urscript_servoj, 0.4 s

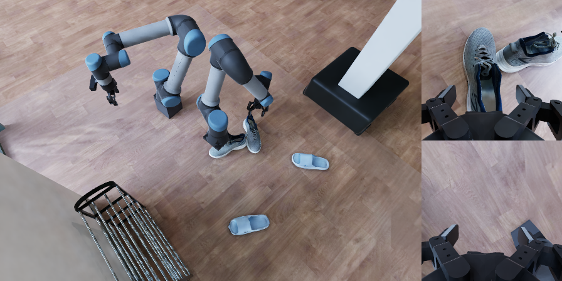R joints -204 -116 117 -89 -89 18, 329 -245 457, -3 2 -100, -67 -75 0, 85. L joints -22 -78 134 -124 -114 112, -303 334 174, 47 25 -84, 72 -66 21, 85. Camera 586 734 1582, -34 -31 -89, -68 73 0
servoj([-3.5669, -2.0197, 2.0394, -1.5557, -1.5560, 0.3070]) # right
rq_move(0) # right
servoj([-0.3833, -1.3599, 2.3471, -2.1679, -1.9916, 1.9604]) # left
rq_move(0) # left

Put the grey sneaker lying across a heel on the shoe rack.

servoj([-0.3745, -1.3529, 2.3728, -2.2081, -1.9981, 1.9426]) # left
